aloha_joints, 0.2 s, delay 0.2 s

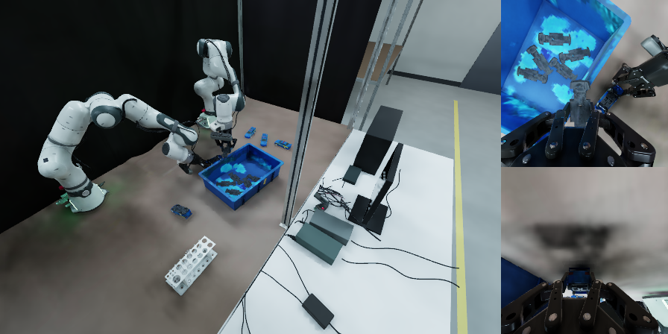R joints 62 43 3 -101 136 171 32, 327 105 26, 18 67 -72, -97 25 0, 49. L joints -8 16 -32 -120 10 133 21, 452 166 163, -2 -2 -100, -92 -40 3, 44. Camera 1220 -664 1020, -43 61 -67, 82 58 0
[-0.141, 0.285, -0.553, -2.095, 0.177, 2.329, 0.361, 0.50, 1.082, 0.746, 0.052, -1.766, 2.376, 2.977, 0.552, 0.56]

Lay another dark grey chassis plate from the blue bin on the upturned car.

[-0.111, 0.236, -0.629, -2.296, 0.239, 2.479, 0.861, 0.05, 1.082, 0.746, 0.052, -1.766, 2.376, 2.977, 0.552, 0.10]
